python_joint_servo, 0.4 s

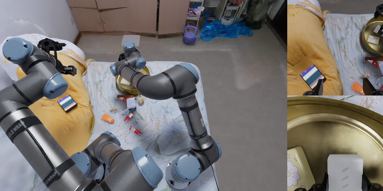R joints -57 -135 -72 -60 86 -23, 725 42 64, 9 -3 -100, 82 -56 9, 51. L joints -44 -53 -110 -85 71 40, 372 323 467, 48 3 -88, 4 -100 -1, 65. Camera -133 -48 1048, 55 0 -83, 1 -100 0
right.servo_j([-0.992, -2.348, -1.254, -1.048, 1.495, -0.400])
right.gripper.move(0.051)
left.servo_j([-0.766, -0.930, -1.917, -1.482, 1.244, 0.700])
left.gripper.move(0.065)

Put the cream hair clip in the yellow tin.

right.servo_j([-0.989, -2.327, -1.246, -1.077, 1.494, -0.398])
right.gripper.move(0.065)
